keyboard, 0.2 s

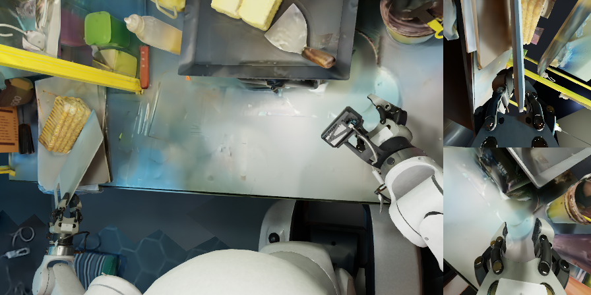R -47 748 65, -43 61 67, 68 -27 68, 55. L -892 747 -167, -12 32 94, -39 -89 25, 8. Camera 865, -44 90 -1, 90 44 0

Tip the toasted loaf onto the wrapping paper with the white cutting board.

L> d18 f2 s14 j1 x8
